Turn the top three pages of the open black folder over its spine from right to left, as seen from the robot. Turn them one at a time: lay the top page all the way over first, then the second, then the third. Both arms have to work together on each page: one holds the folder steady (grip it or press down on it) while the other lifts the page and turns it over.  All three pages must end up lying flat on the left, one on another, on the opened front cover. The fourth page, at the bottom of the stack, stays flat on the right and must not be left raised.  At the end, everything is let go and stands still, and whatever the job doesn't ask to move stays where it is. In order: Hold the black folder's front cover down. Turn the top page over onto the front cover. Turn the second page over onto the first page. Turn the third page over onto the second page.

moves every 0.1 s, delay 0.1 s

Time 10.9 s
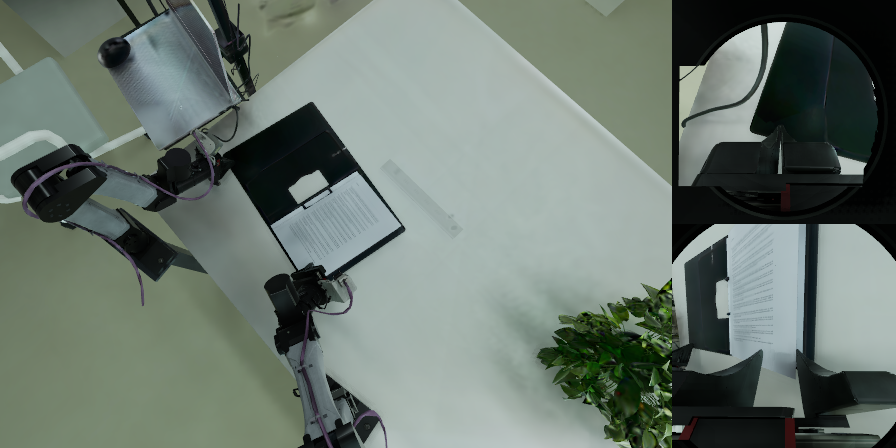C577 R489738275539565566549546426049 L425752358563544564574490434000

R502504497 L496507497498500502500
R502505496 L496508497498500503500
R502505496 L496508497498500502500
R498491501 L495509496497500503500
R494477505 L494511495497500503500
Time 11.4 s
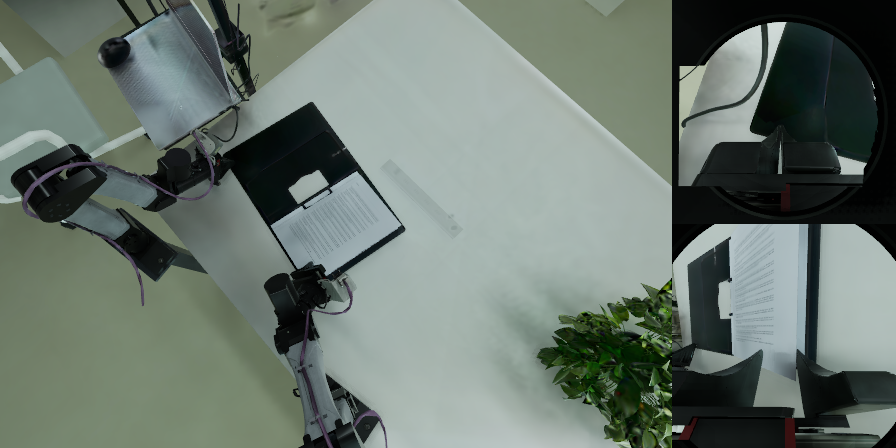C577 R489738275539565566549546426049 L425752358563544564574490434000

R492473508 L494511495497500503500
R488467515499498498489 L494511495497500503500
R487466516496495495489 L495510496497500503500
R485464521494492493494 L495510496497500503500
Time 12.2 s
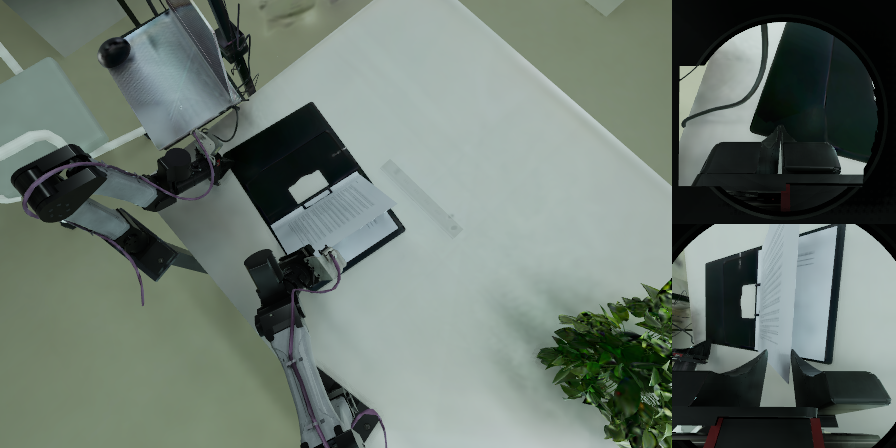C577 R483718284539566564557537427032 L425752358563544564574490434000

R483486517492482487500 L495510496497500503500
R480489519490479485500 L495510496497500503500
R476489525490476483500 L495510495497500503500
R475491525490474482500 L494511495497500503500
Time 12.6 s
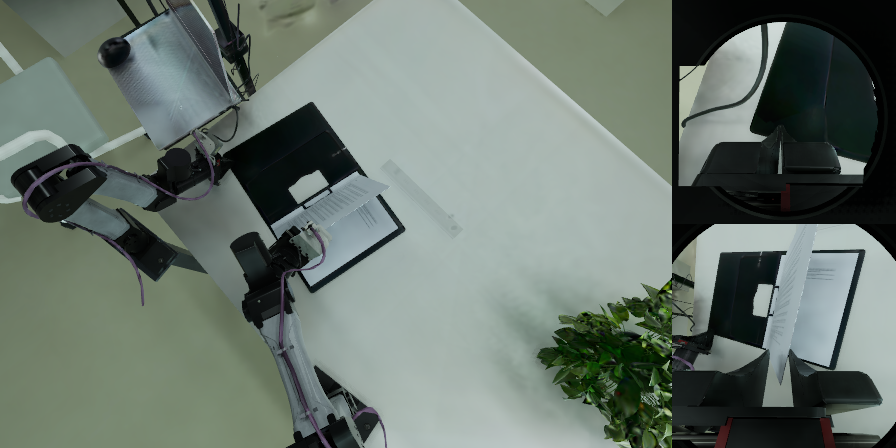C577 R478709292536564568571528436029 L425752358563544564574490434000

R476496526490473481500 L494511495497500503500
R476499526491473481500 L495510495497500503500
R477504529492473480514 L495510496497500503500
R477507532494473480514 L495510496497500503500
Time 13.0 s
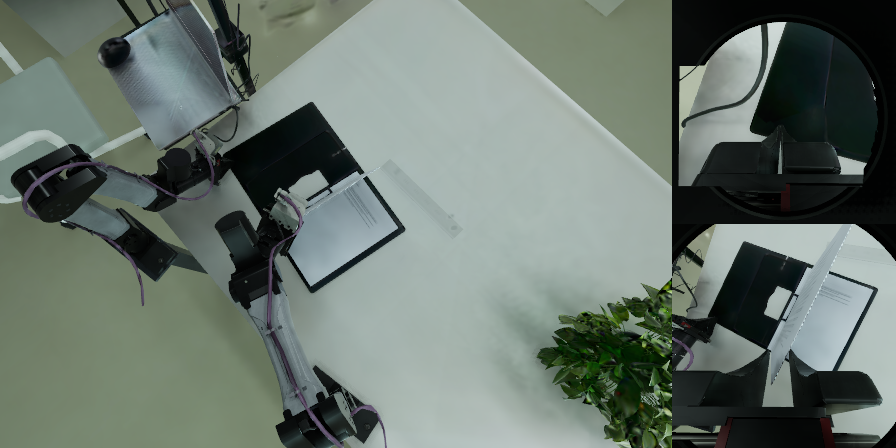C577 R472704302530562572587513453032 L425752358563544564574490434000

R478514534494473479520 L494510495497500503500
R479519533494473478513 L494511495497500503500
R480527533494475477520 L495510495497500503500
R482532532495477477513 L495510495497500503500
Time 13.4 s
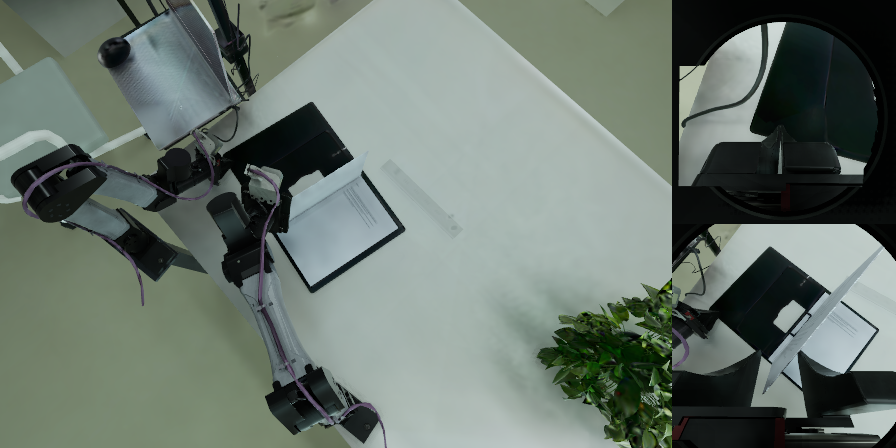C577 R466706315523558578596496474057 L425752358563544564574490434000

R486528521495482481507 L495510495497500503500
R485533516494485481500 L494510495497500503500
R481534517496488481500 L494510495497500503500
R480536516497490481500 L495510496497500503500
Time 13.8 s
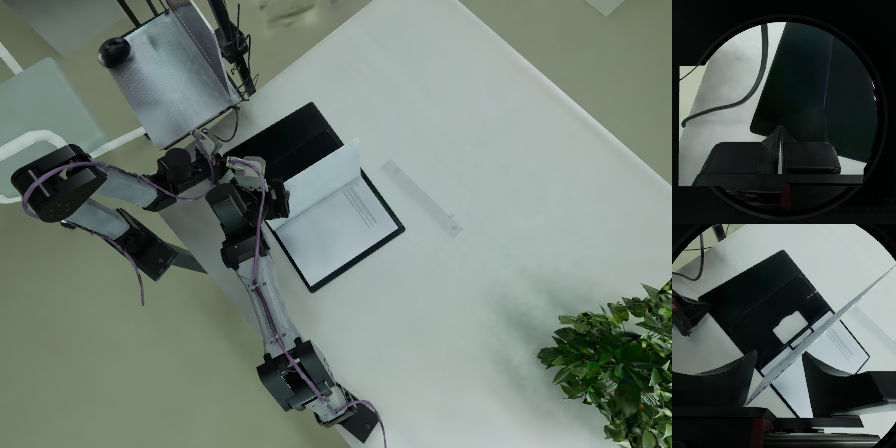C577 R463713323521555581597479489067 L425752358563544564574490434000

R483545510496491478488 L495510496497500503500
R487546508497493477488 L495510495497500503500
R491543505497494478493 L494511495497500503500
R494549500496495476492 L494511495497500503500
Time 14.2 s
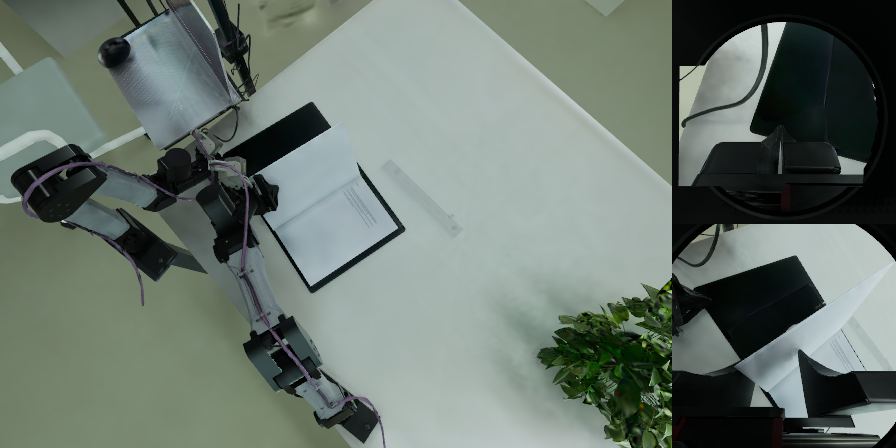C577 R456723328522550584593463497056 L425752358563544564574490434000

R496552497497494475492 L495510495497500503500
R499551493495495476495 L495510496497500503500
R500556487492496478500 L495510496497500503500
R498556486493497481500 L495510495497500503500
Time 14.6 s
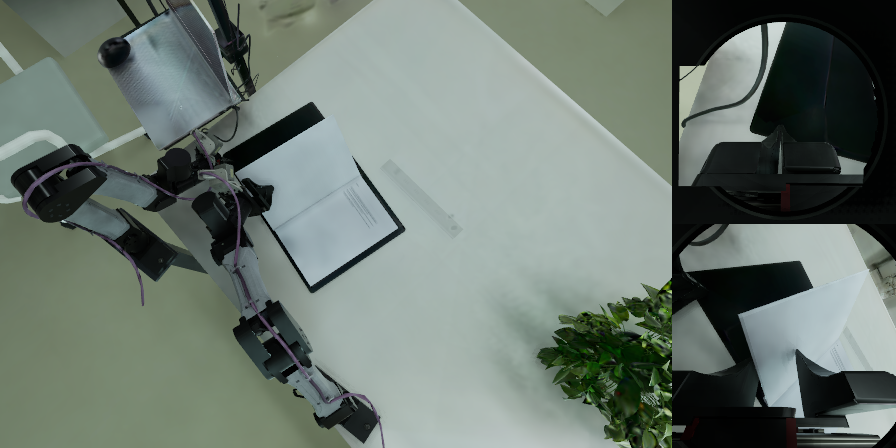C577 R453732331526543586585448500048 L425752358563544564574490434000

R495549484494498485500 L494510495497500503500
R493544481494498487500 L494511495497500503500
R491533480495499490500 L494511495497500503500
R489525480495499492500 L495510496497500503500
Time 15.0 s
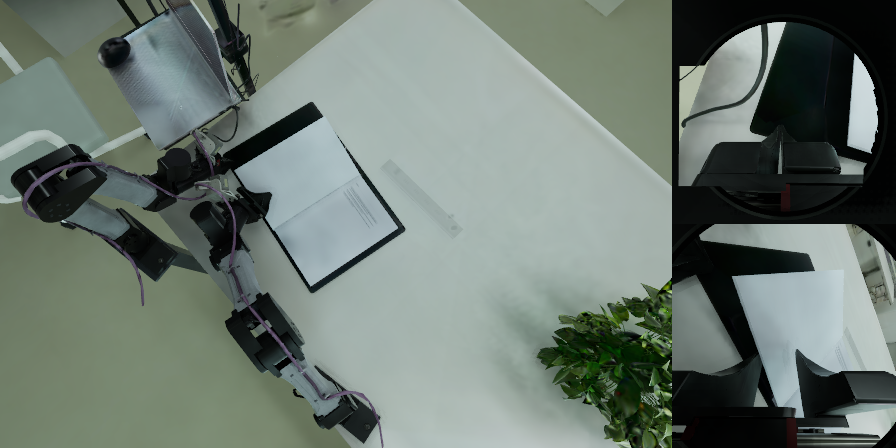C577 R450741328528541587580439503048 L425752358563544564574490434000

R490511480495501494500 L495510496497500503500
R491501481495502496500 L495510495497500503500
R501487483496508505500 L494510495497500503500
R510471486499514514500 L494511495497500503500
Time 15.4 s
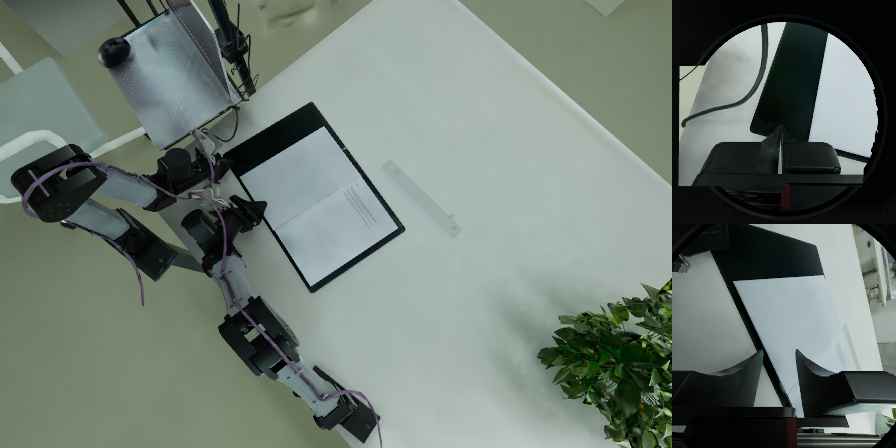C577 R447743322531545583575434508048 L425752358563544564574490434000

R517467485503518520500 L495510495497500503500
R517465486507521525500 L495510496497500503500
R523473482508522526500 L495510496497500503500
R528486477506523525500 L494511495497500503500
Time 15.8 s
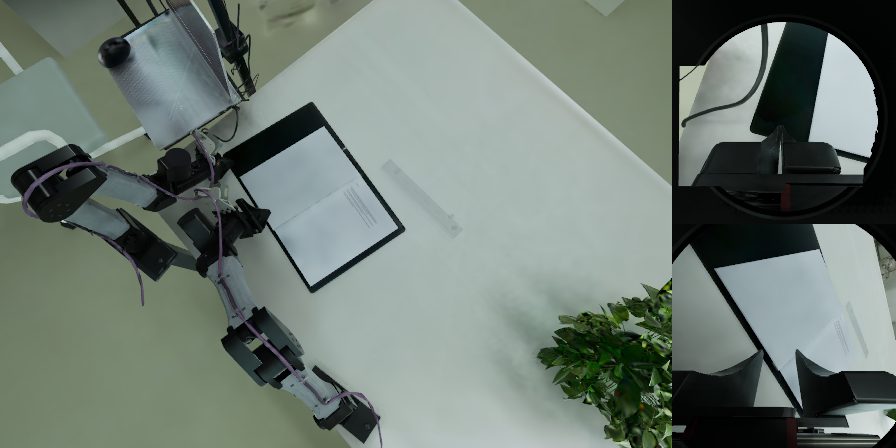C577 R451737315537553577584446497048 L425752358563544564574490434000

R531496469504522524500 L494511495497500503500
R531502466503521523500 L495510495497500503500
R530504464503520524500 L495510496497500503500
R530503463503520524500 L495510495497500503500
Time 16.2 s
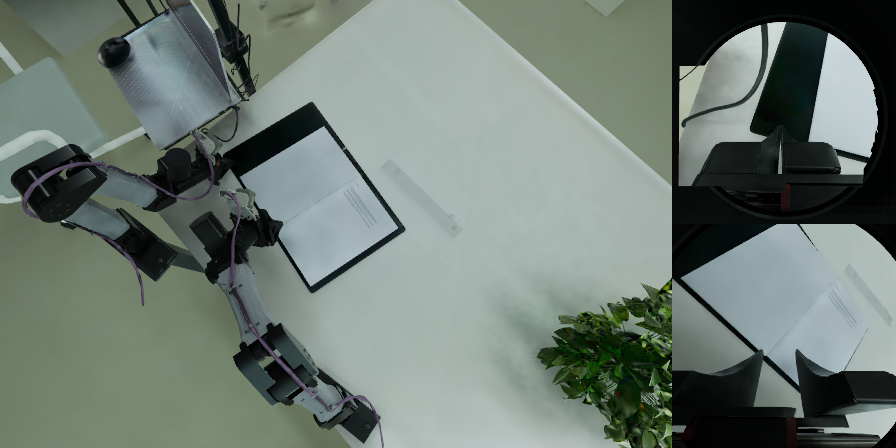C577 R461733307541557571591465476048 L425752358563544564574490434000

R529503463504520524500 L494511495497500503500
R529504464505520523500 L494511495497500503500
R528506464505519523500 L495510495497500503500
R528507464505519522500 L495510496497500503500
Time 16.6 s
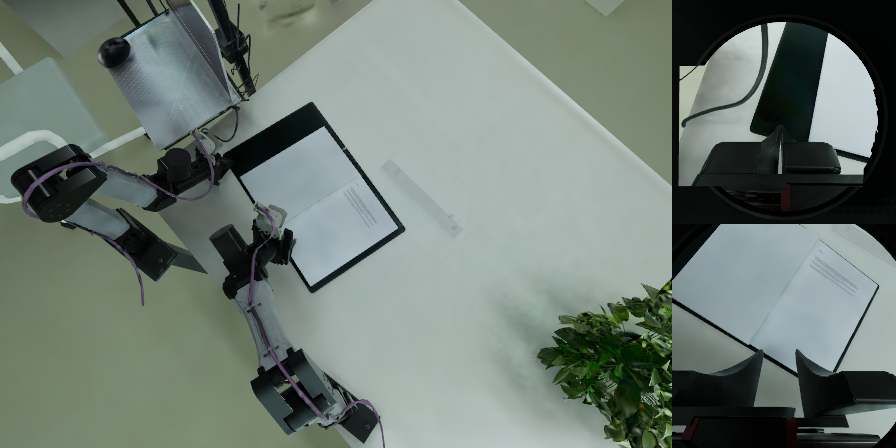C577 R471732296541563566589487456048 L425752358563544564574490434000

R528508465506519522500 L495510496497500503500
R527508465508519522500 L495510495497500503500
R528509464509518521500 L494511495497500503500
R529510463509518521500 L494511495497500503500
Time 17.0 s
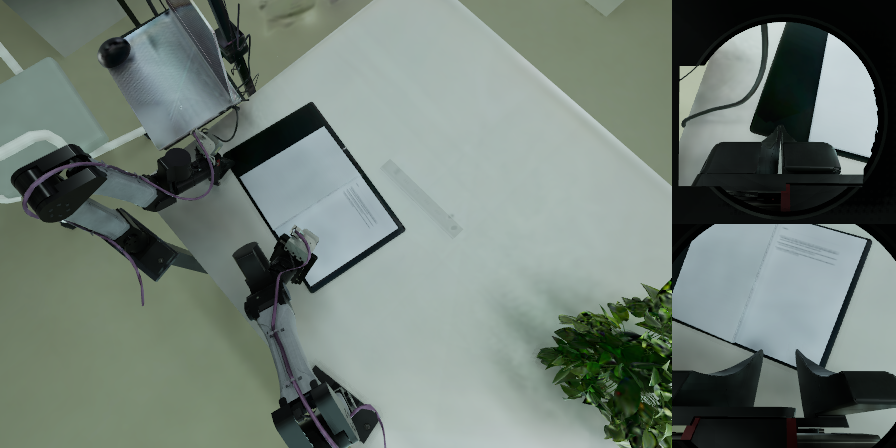C577 R480732285540566564579510440048 L425752358563544564574490434000

R520510473505513515500 L495510495497500503500
R519512473505512514500 L495510496497500503500
R521515470507513514500 L495510496497500503500
R520515472504511511500 L494511495497500503500
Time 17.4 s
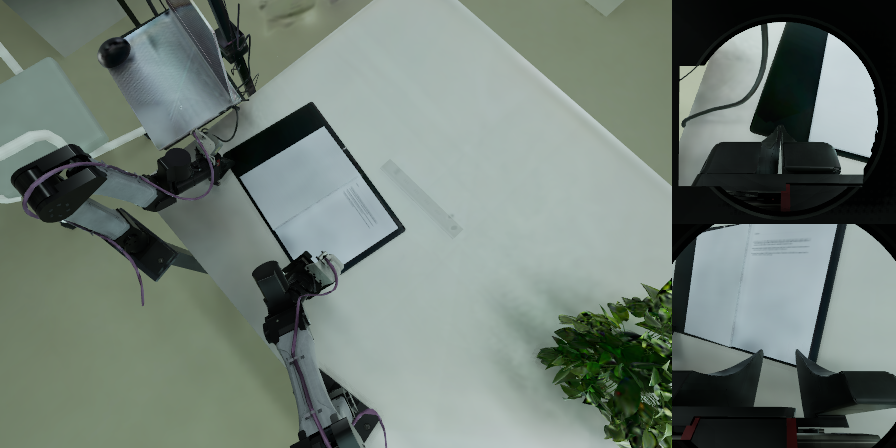C577 R487732277539565565566529431048 L425752358563544564574490434000

R518517475504510510500 L495510495497500503500
R516521477505509510500 L495510495497500503500
R518526474503509509500 L495510495497500503500
R513520480501506506500 L494510495497500503500
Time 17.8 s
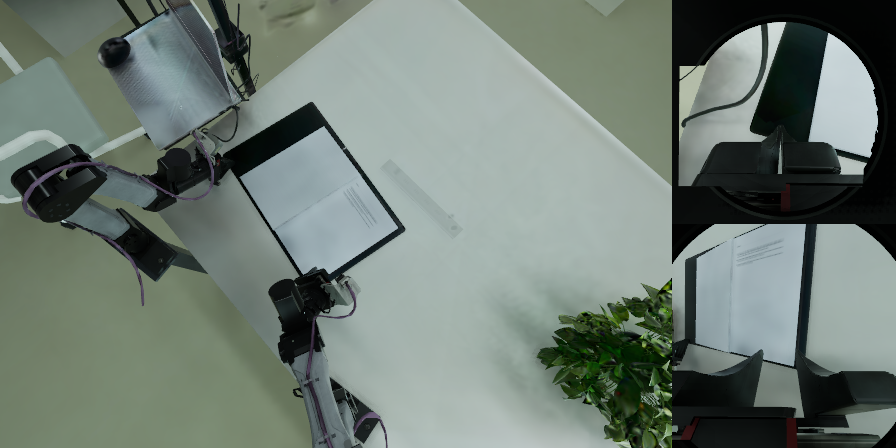C577 R492734272539564567556541428048 L425752358563544564574490434000

R507521486499503504500 L494510495497500503500
R504522489498501502500 L495510495497500503500
R504522489496501501500 L495510496497500503500
R502520492495500500500 L495510496497500503500
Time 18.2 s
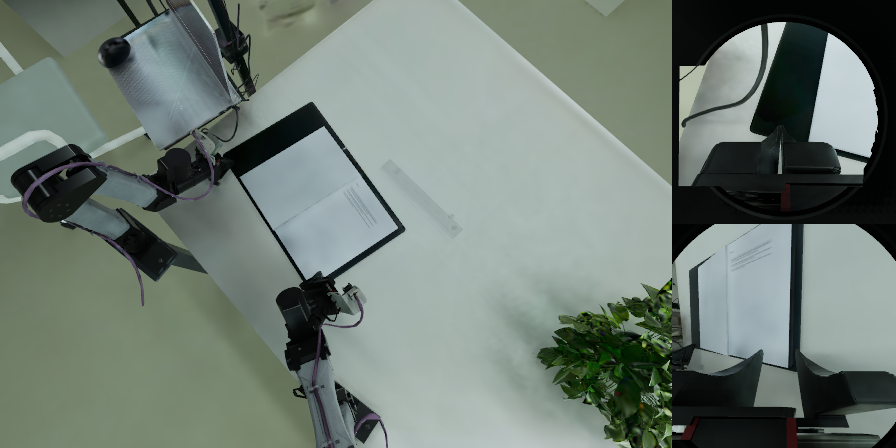C577 R494737269539562568549548428048 L425752358563544564574490434000

R500519496495500500500 L495510495497500503500
R499519497495500499500 L494511495497500503500
R498518498495500499500 L494510495497500503500
R497514500496500500500 L495510495497500503500
